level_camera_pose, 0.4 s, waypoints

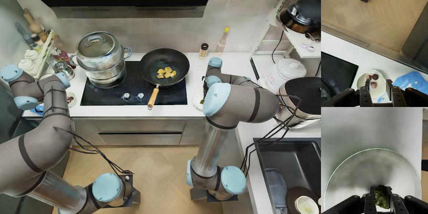R 304 1039 649, 0 98 -20, 0 -20 -98, 24. L -630 873 557, -1 98 21, -92 7 -38, 34. Camera 1067, 0 87 50, 100 0 0
R576760412500598480500480402024 L343718389499598521408507462034

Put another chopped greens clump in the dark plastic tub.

R581746416499599487488487402024
